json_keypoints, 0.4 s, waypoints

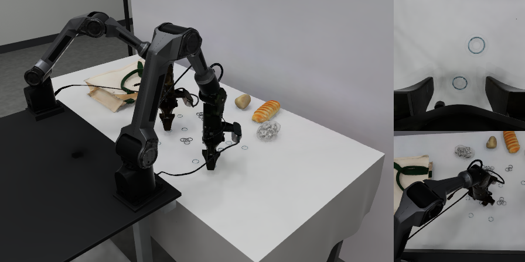R 291 -264 26, -6 -4 -100, 70 71 -7, 70. L 322 6 29, -3 -1 -100, 59 81 -2, 49. Camera -383 -967 727, 56 64 -52, 75 -66 0
{"right": {"points": [298.3, -259.6, 146.1, 259.4, -296.3, 29.6, 322.7, -232.0, 23.3]}, "left": {"points": [325.7, 6.7, 149.0, 342.6, 33.6, 28.3, 302.3, -21.8, 29.7]}}

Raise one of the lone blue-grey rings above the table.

{"right": {"points": [302.2, -258.1, 134.4, 265.1, -294.3, 17.2, 328.2, -230.3, 12.1]}, "left": {"points": [329.3, 8.1, 145.9, 346.9, 34.0, 25.2, 306.8, -20.9, 26.7]}}
